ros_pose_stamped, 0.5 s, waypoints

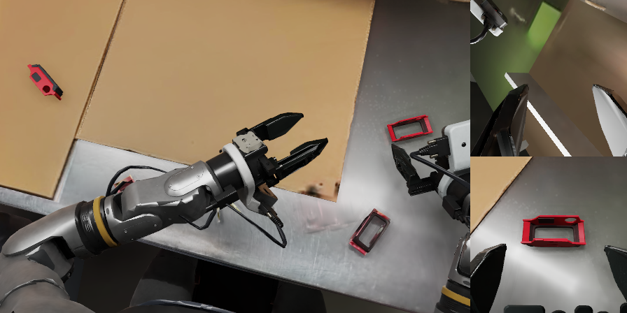R 337 -227 42, 68 33 -65, 43 -90 -1, 82. L 289 -48 141, 66 -75 -6, 63 59 -51, 50. Camera 103 4 721, 23 5 -97, 21 -98 0
right_pose: {position: {x: 0.3370, y: -0.2267, z: 0.0424}, orientation: {x: -0.888, y: -0.199, z: -0.404, w: 0.096}}
right_gripper: {position: 0.0818}
left_pose: {position: {x: 0.2889, y: -0.0482, z: 0.1407}, orientation: {x: 0.117, y: 0.720, z: -0.437, w: 0.527}}
left_gripper: {position: 0.0503}

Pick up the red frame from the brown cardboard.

right_pose: {position: {x: 0.3368, y: -0.2265, z: 0.0425}, orientation: {x: -0.888, y: -0.199, z: -0.404, w: 0.096}}
left_pose: {position: {x: 0.2976, y: -0.0701, z: 0.1305}, orientation: {x: 0.213, y: 0.708, z: -0.375, w: 0.559}}
left_gripper: {position: 0.0502}
